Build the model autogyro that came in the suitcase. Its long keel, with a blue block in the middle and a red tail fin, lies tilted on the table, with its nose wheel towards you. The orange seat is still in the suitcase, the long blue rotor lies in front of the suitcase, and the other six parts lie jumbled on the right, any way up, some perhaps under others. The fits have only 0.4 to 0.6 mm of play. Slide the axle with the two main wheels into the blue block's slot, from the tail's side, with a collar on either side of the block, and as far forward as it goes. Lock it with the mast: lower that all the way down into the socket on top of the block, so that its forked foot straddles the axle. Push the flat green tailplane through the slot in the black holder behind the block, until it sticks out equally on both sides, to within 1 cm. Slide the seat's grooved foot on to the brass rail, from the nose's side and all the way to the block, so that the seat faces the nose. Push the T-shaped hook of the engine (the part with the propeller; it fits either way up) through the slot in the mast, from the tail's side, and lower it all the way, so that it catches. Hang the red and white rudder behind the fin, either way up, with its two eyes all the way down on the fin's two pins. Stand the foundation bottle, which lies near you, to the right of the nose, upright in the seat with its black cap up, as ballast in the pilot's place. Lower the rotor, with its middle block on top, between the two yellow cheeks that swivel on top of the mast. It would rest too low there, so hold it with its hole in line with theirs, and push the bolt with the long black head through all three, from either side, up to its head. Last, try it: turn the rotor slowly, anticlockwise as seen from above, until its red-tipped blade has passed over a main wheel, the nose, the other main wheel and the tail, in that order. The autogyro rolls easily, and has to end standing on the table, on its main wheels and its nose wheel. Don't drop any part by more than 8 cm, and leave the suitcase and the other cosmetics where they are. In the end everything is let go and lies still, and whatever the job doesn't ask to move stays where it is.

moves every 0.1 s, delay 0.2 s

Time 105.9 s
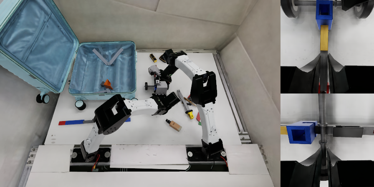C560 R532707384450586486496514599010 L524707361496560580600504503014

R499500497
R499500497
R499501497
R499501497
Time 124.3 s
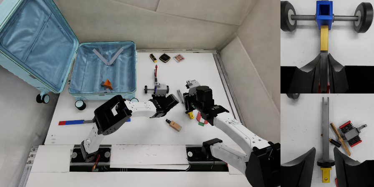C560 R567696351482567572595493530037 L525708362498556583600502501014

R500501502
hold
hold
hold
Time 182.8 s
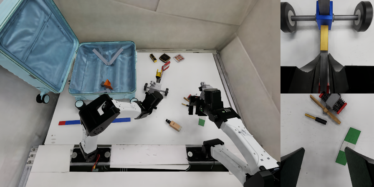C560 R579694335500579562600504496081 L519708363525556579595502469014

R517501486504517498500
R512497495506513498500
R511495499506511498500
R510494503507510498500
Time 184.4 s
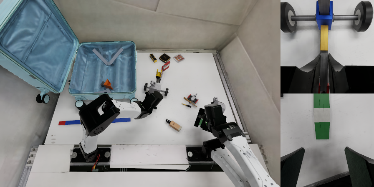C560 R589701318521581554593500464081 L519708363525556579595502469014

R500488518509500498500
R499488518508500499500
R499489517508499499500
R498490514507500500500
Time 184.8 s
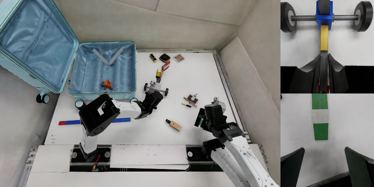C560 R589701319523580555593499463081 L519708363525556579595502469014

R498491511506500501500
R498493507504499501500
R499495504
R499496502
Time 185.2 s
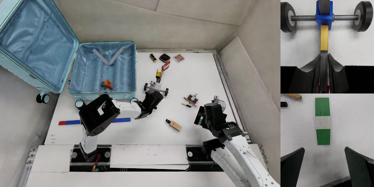C560 R589699322523577559593500463081 L519708363525556579595502469014

R499497501
R499498500
hold
hold
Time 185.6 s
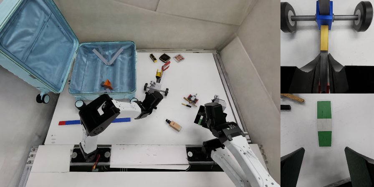C560 R589698323523576561593501464081 L519708363525556579595502469014

hold
hold
hold
hold
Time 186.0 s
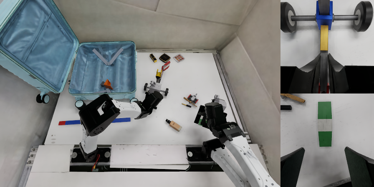C560 R589698323522576561593501465081 L519708363525556579595502469014

hold
hold
R502510503499501499475
R504518506499501498475
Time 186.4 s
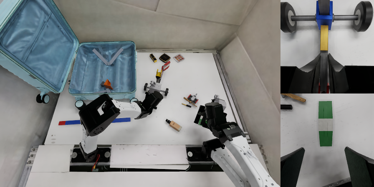C560 R589698323522576561594502465081 L519708363525556579595502469014

R505523508498501498481
R505527507498500498500
R503524506
R501521506
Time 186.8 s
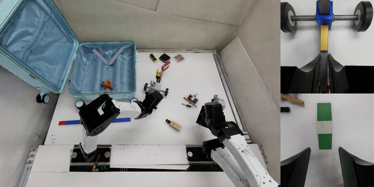C560 R590702324524577559593500463056 L519708363525556579595502469014

R501518506
R501516504
R501515503
R501516502
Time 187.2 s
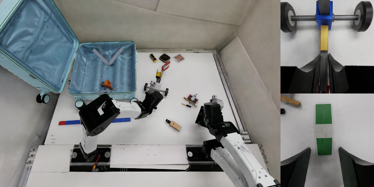C560 R590705326524576560593500463056 L519708363525556579595502469014

R501517501
R501518500
R500515499
R500512498
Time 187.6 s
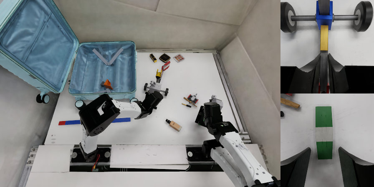C560 R591707327524576560593500464056 L519708363525556579595502469014

R500510498
R501509497
R501510496
R501510495
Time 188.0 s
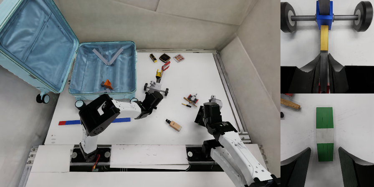C560 R591708328523576561593500464056 L519708363525556579595502469014

R500509496
R500505498
hold
hold
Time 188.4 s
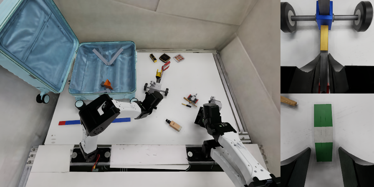C560 R591710327524577560593499464056 L519708363525556579595502469014

hold
R500501499499500500460
R500501499499500500460
R500501499499500500460
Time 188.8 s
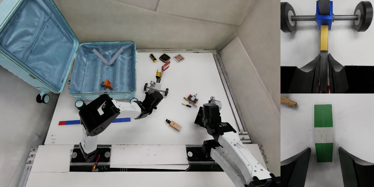C560 R591710327524576560593500464051 L519708363525556579595502469014

R500502497498500499478
R500502497499500500488
R500502497
R501502497
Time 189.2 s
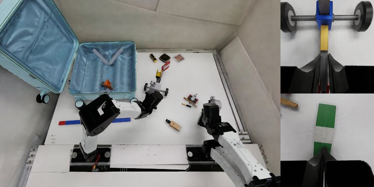C560 R591710328524576561593500464000 L519708363525556579595502469014

R501502497
R501497497
R500493497
R500484497
R500477496
R500465499
R499456504
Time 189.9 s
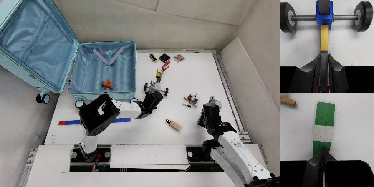C560 R591709326524578557593498464000 L519708363525556579595502469014

R499465505
R500477503
R500489501
R500491502
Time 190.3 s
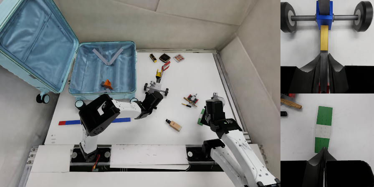C560 R591701326524578558593498464000 L519708363525556579595502469014

R499489505503500500500
R498488507504501500500
R499488507504501500500
R500491506504501500500
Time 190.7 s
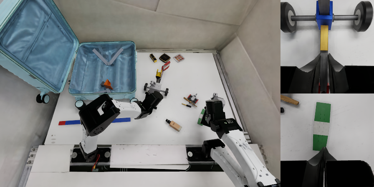C560 R591701325524579556593497464000 L519708363525556579595502469014

R500496504
R501499502
hold
hold
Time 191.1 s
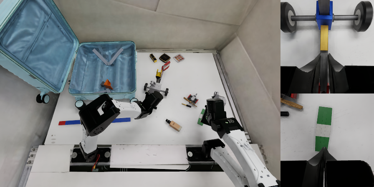C560 R591699326524578558593498464000 L519708363525556579595502469014

hold
hold
hold
hold
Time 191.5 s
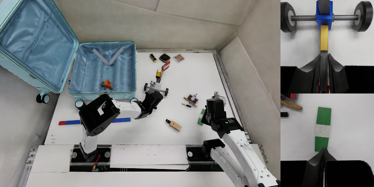C560 R591698326525577558593498463000 L519708363525556579595502469014

hold
hold
hold
hold
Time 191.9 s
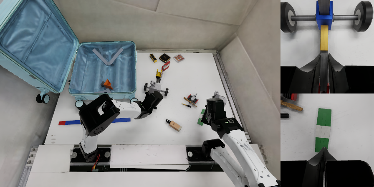C560 R591698327525577559593498463000 L519708363525556579595502469014

hold
R496500497499502500540
R494499495499505500540
R492499493499507500540
R495497492499509499518
R498496491499511499514
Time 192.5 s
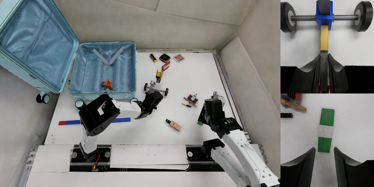C560 R589698327524576560593499463040 L519708363525556579595502469014

R499496491499512498507
R501496491499511498500
R504497493499509498500
R507497494499507498500
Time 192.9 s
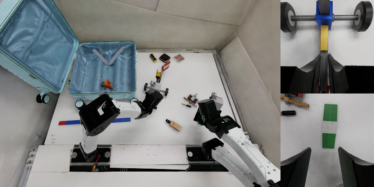C560 R585698326528576559591499458055 L519708363525556579595502469014

R507497495499505498500
R506497496498503498500
R505497496498502498500
R504498497
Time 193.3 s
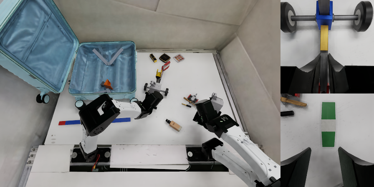C560 R586698325531576557589499454055 L519708363525556579595502469014

R504499497
R503501498
hold
hold
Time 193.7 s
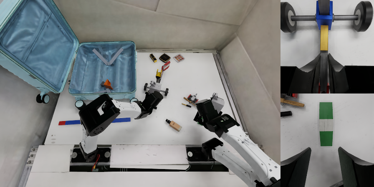C560 R587697324532576556588498453055 L519708363525556579595502469014

hold
R503510503501500503500
R506519505502501504500
R506525505502500505500
R501528505501497505500
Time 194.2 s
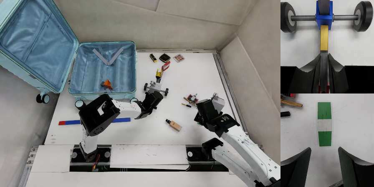C560 R589698325535576555586498449055 L519708363525556579595502469014

R496523508501495505500
R493520509502494505500
R493518508501494504500
R493515506501495504500
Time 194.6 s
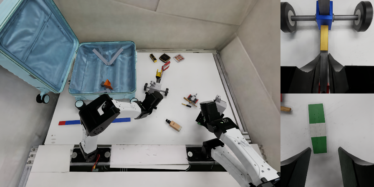C560 R592703325534576555585500447055 L519708363525556579595502469014

R494514505501495503500
R494515505500496503500
R495517504500496503500
R495518504499496503500
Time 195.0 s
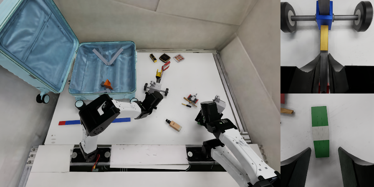C560 R592705327533576557586502448055 L519708363525556579595502469014

R494515502500496503500
R494511502500496503500
R493508501501496503500
R494507501500496502500
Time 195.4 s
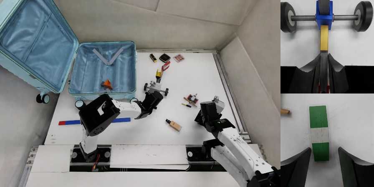C560 R592709327533577555586501448055 L519708363525556579595502469014

R494508500500496502500
R494508499500496502500
R495507499499497502500
R496504500
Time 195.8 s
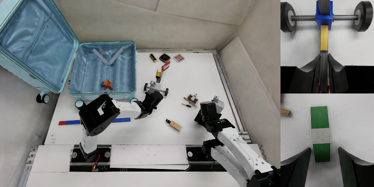C560 R592709328532576556586501449055 L519708363525556579595502469014

R497500502
R499500501
hold
hold
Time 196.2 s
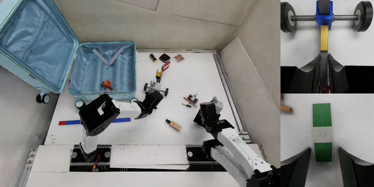C560 R590710328529577557587503451055 L519708363525556579595502469014

hold
R501501499500500500460
R501500499500500500460
R500500499500500500460
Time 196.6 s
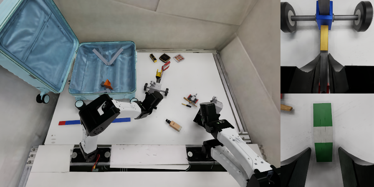C560 R590711328529577556587503451045 L519708363525556579595502469014

R500500499500500500468
R500500499500500500468
R501500499500501500468
R500496499
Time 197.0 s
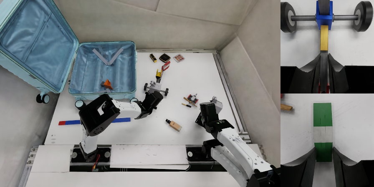C560 R590711328529577556587503451032 L519708363525556579595502469014

R500492499
R500483499
R501474501
R500463503
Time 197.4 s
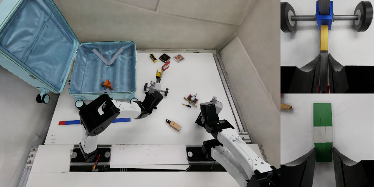C560 R591711327529578556587502451032 L519708363525556579595502469014

R500458503
R500469500
R501482497
R502493496
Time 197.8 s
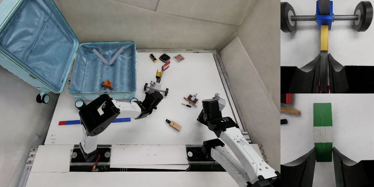C560 R590700329529576558587504451032 L519708363525556579595502469014

R502495497
R501493500
R500493502
R500492503
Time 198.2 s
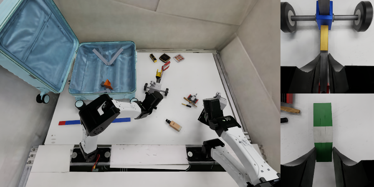C560 R590700327529578555587502451032 L519708363525556579595502469014

R500494503
R500496502
hold
hold
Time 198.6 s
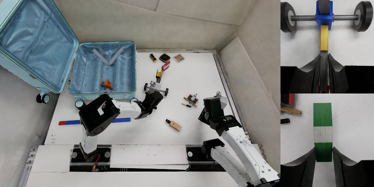C560 R590698327529578556587503451032 L519708363525556579595502469014

hold
hold
R495488507501492499490
R490475514502484499490
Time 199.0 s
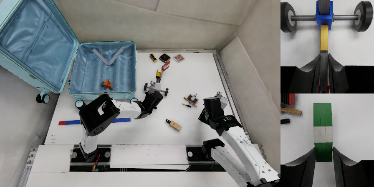C560 R590698327529578556587503451032 L519708363525556579595502469014

R484463520503476499490
R481460521503471499490
R480465518502469497490
R480470516500468496490
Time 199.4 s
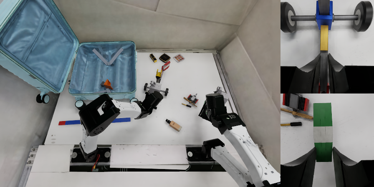C560 R587687333521574564593506463032 L519708363525556579595502469014

R479478515497467495490
R480482517496468494490
R480490519494468494490
R480495520492468494490
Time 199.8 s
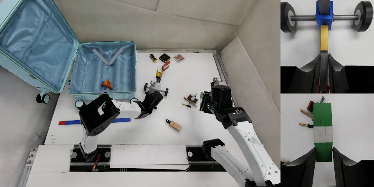C560 R583678338507573568599501488032 L519708363525556579595502469014

R480500522491468495490
R480501523492467496490
R479503525492467498490
R479505526493466499490
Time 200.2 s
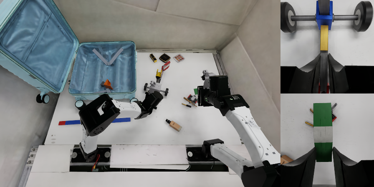C560 R579677346496580560599495513032 L519708363525556579595502469014

R479507528494466500490
R479508528495466501490
R478511529496465502490
R478512530497465504490
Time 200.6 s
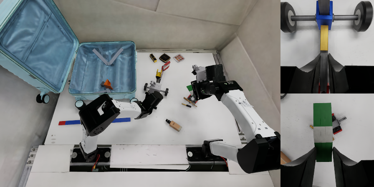C560 R575680355484585550592495539032 L519708363525556579595502469014

R478515531498465505490
R478517531498465507490
R477519531499465508490
R476521531500465510490
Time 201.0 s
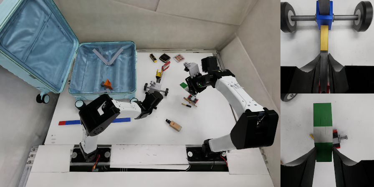C560 R571685365471588539578498563032 L519708363525556579595502469014

R476524529502466511490
R476526528502467513490
R480518518503474512490
R478515515503478512490
